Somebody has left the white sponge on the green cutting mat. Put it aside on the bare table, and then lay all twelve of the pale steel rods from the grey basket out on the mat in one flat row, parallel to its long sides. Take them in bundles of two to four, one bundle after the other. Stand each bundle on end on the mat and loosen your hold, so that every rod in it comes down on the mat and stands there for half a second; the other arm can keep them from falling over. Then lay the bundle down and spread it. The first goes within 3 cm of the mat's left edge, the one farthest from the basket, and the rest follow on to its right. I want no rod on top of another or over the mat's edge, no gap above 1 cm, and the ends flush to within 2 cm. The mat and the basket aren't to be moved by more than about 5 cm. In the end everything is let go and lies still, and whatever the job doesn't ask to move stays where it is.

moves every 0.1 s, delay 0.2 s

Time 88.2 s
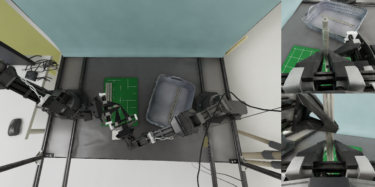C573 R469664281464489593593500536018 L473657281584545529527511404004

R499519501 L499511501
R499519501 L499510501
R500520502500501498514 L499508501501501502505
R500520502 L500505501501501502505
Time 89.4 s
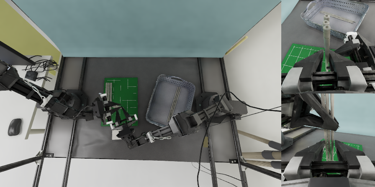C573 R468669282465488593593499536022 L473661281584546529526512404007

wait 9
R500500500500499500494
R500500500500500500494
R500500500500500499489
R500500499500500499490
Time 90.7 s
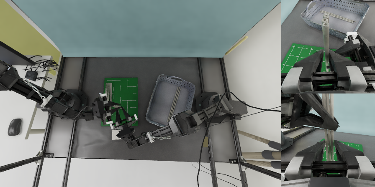C573 R468670282465488593593499536018 L473661281584546529526512404007

R500500499500500499490
R500500500500500500494
R500500500500500500494
R500500499500500500494 L500495500500499500515
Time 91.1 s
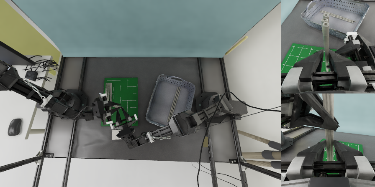C573 R468670282465488593593499536017 L473661281584546529526512404007

R500500500500500499504 L501490499500500500515
R500495500 L490483495500500499509
R500489500 L479476489
R500486501494500500500 L472470486498500497518
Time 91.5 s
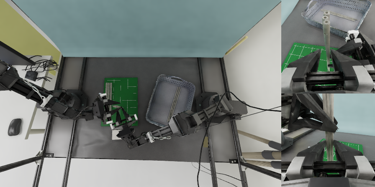C573 R468670282464488593593499536017 L472660282582548531527515405021

R500483501489499501500 L471469486498500498518
R500480501485499501500 L471469488498499499511
R499481502485499502500 L472467488
R498484503484499502500 L473465486
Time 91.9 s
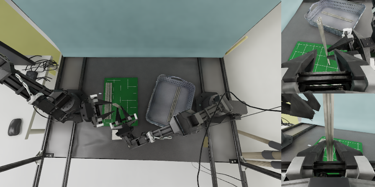C573 R468669283464498593593500536017 L462651277583546531527515405039

R498487503485499502500 L473465487
R497489506482500502500 L476468488
R496489509479500502500 L478471489
R494490511478500502500 L488480492
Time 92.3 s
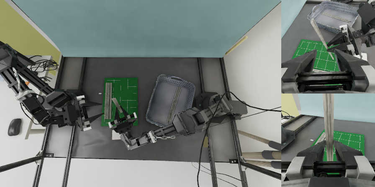C573 R468668282464517592593506536017 L452641273583546531527515405039

R493491512477500503500 L495488495
R492494512477500503500 L500493498
R491495512477500504500 L501494497
R491497511476499504500 L502494497
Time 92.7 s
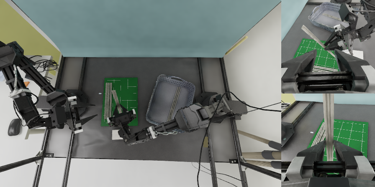C573 R466671286465542584594514532017 L448637272583546531527515405039

R490497512476499503500 L502494496
R490499512477499503500 L502496497
R491502513477500503500 L501498498
R490502512477500504500 L501499499
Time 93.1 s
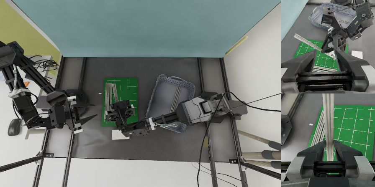C573 R464677290466566567594522525017 L449636272583546530527513405039

R489502511477500504500
R489503510477499504500
R489504508476499504500
R489504506476500504500
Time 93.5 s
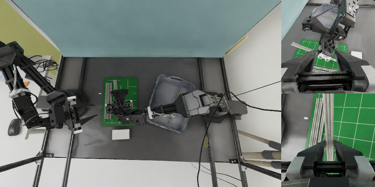C573 R462684295468582546595527517017 L449636272584546530527513405039

R489504505476500504500
R491499502485500504500
R493503502486500503500
R493506499486499503500
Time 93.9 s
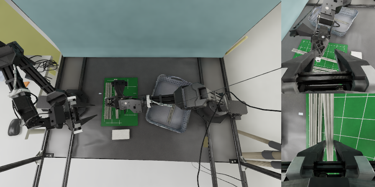C573 R460687297467590527594532510017 L449636272584546530527513405039

R493508499486499502500
R494505501491500502500
R495504501492500502500
R495503499492500503500
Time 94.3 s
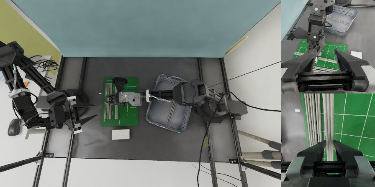C573 R459691297467593513594533505017 L449636272584546530527513405039

R495504498492500502500
R496506499492500502500
R497507499491499501500
R496504500493500502500
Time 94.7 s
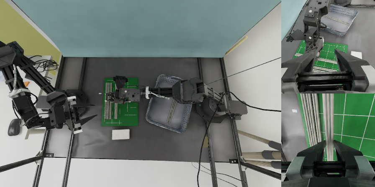C573 R459693296466594505594534502017 L449636272584546530527513405039

R496501501496500502500
R496498500
R496497498
R496498498
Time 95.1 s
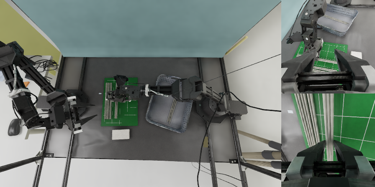C573 R459695298466594499594534500017 L449636272584546530527513405039

R497498498
R497498498
R498497498
R498497498
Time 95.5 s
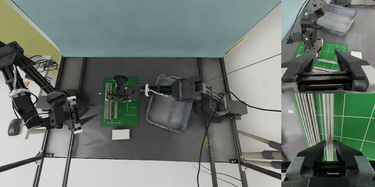C573 R458695297465594499594535500017 L449636272584546530527513405039

R498497498
R499498499
hold
hold
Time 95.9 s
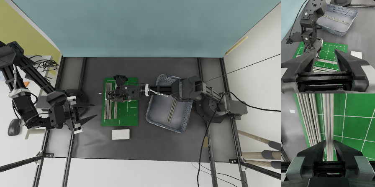C573 R458694297465594499594535500017 L449636272584546530527513405039

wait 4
R497504499
R493506499
R492510499
R495508500
R496506499500499500500
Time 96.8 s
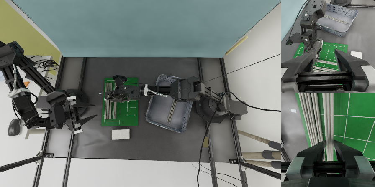C573 R456695297464593499593536501017 L449636272584546530527513405039

R496507500
R495507500499499501500
R496506500
R496505500
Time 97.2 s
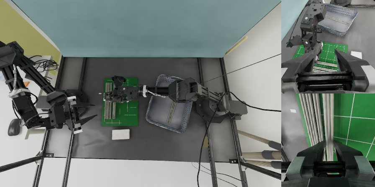C573 R454697297464593498593536502017 L449636272584546530527513405039

R496504501
R497504501
R499503501
R500502502
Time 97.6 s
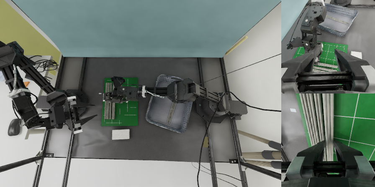C573 R453698296463593498593537502017 L449636272584546530527513405039

R501502502
R501502501
R501502501
R501502501
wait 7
R501502502
hold
hold
hold
hold
hold
hold
R499500500500500500514
R497499500500500500506
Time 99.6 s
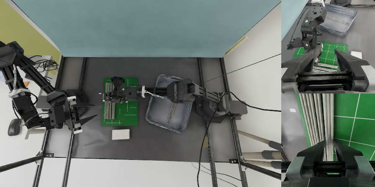C573 R453699296463593498593537502017 L449636272584546530527513405039

R496498500500500500508
R496499499
R496492500
R497487500
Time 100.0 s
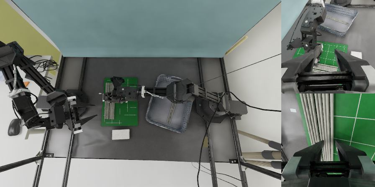C573 R452698296464593497593536502028 L449636272584546530527513405039

R503474501500503498505
R508463501500505496505
R522452499499506495500
R534443496499506496500
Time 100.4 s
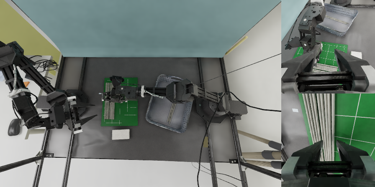C573 R454695297468595498595532500032 L449636272584546530527513405039

R539449494500506497500
R541463493500505497500
R540474491500504497500
R526482491
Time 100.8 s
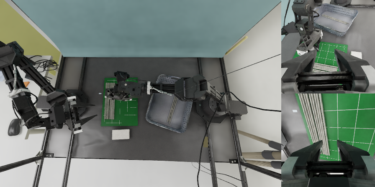C573 R466681297474596500596526493033 L449636272584546530527513405039

R526483492499503499500
R532485493499504497500
R539482493499504497500
R527485493500503498500
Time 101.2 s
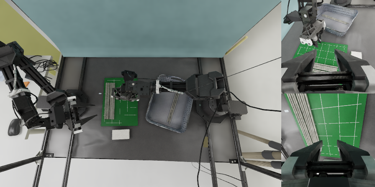C573 R477676296477597500597523489033 L449636272584546530527513405039

R528489493500503498500
R534492493500503497500
R540491494499504496500
R528493495500503497500
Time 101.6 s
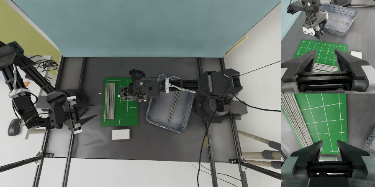C573 R488673295480598501597520485033 L449636272584546530527513405039

R529496496500503497500
R535499495499503496500
R542499495499504496500
R529500496499503497500
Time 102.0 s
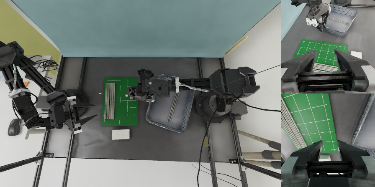C573 R499671294484599501597516482033 L449636272584546530527513405039

R530501497499503497500
R536504497499504495500
R542503498499505495500
R529503499500504496500
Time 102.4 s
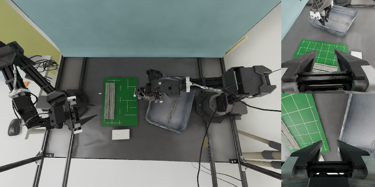C573 R510670294487599500597513479033 L449636272584546530527513405039

R530504499500504496500
R536505499500505495500
R543506499499505494500
R530505499499504495500
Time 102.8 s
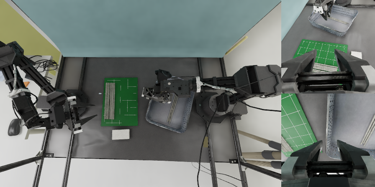C573 R521670293490600501596509475033 L449636272584546530527513405039

R531506499499504495500
R537507500499505494500
R543506500499506494500
R531506500499505495500
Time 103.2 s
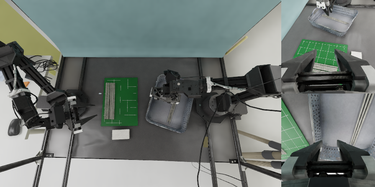C573 R534670293494600500596506471033 L449636272584546530527513405039

R530511500499504494500
R535517499499505493500
R541520500499506493500
R535529500499504495500
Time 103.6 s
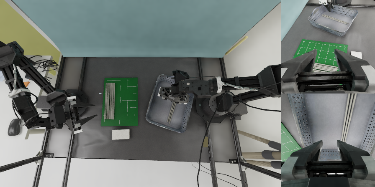C573 R544671293498600500595502468033 L449636272584546530527513405039

R528538500500503496500
R522540499500502496500
R516530500500502496500
R512528500500502496500
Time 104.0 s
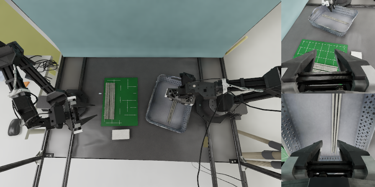C573 R554681292499600500594501466033 L449636272584546530527513405039

R509528500499502496500
R508527501499502496500
R508524501500502496500
R508522500500501496500
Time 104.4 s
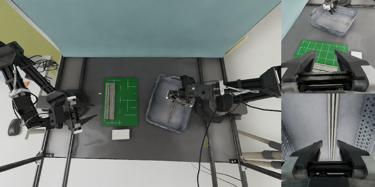C573 R555687293499600500594501465033 L449636272584546530527513405039

R508519499500501496500
R507517499499501496500
R507517499499501495500
R508517500499501495500
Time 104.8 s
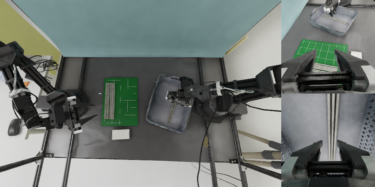C573 R555691293498600500594502465033 L449636272584546530527513405039

R509517500500501495500
R508513500500501496500
R508510499500501496500
R507508499499501496500
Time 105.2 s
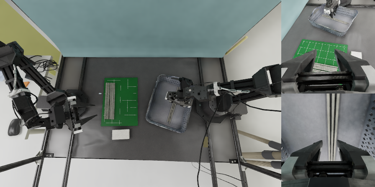C573 R555694293498600500594502465033 L449636272584546530527513405039

R507508499499501496500
R507508499499501496500
R508508499500501495500
R506506500500501496500
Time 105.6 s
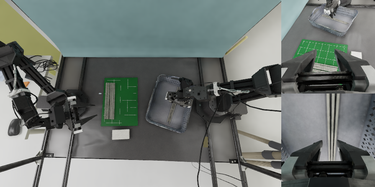C573 R555694293499600500594501465033 L449636272584546530527513405039

R504504500
R503502500
hold
hold
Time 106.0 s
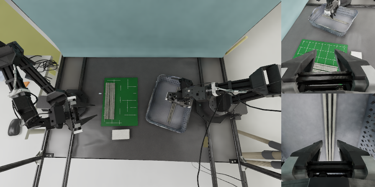C573 R557696293502600500593498465033 L449636272584546530527513405039

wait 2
R500503500500501500500
R500506500499503501500
R500506500
R500506501
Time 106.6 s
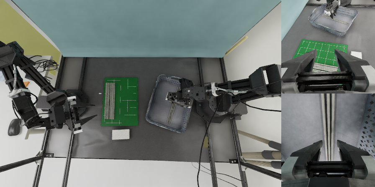C573 R557697293502600500593498464033 L449636272584546530527513405039

R500507501
R500507500
R499507500
R499506500
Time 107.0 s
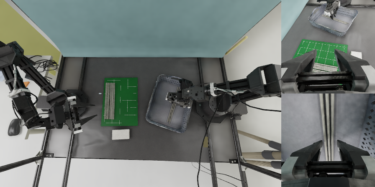C573 R557699293502600499593498462033 L449636272584546530527513405039

R499504500
R500502500
hold
hold
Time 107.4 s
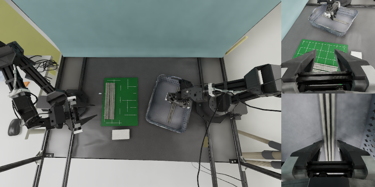C573 R557700293502600499593498462033 L449636272584546530527513405039

hold
R500502500
R500503500
R500503501
R500502501
R500502500
R501502500
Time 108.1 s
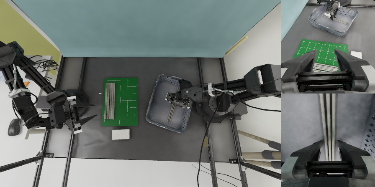C573 R557701293501600499593499462033 L449636272584546530527513405039

R501502500
R501502500
R501502500
R501502500
R501502500
R501502500
R501501500
R501500500
R501500500500500499478
R500500500500500499478
R501500500500500499486
R501500500500499499493
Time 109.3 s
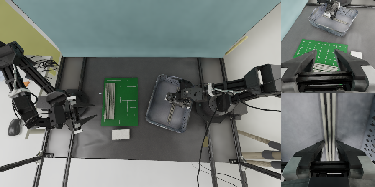C573 R557701293501600499592499462018 L449636272584546530527513405039

R501500500500499499494
R501500500500500499494
R501496500
R501492500
R500479500
